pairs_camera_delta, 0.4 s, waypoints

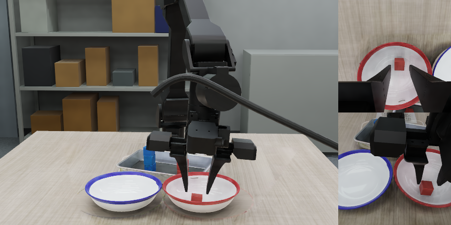R 50 131 747, -8 99 10, -99 -9 7, 33. Camera 342, 0 -97 -23

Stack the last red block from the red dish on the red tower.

position x=-2 y=+18 z=+2 rotation rx=-0.1 ry=+0.2 rz=-0.3 grip=-1
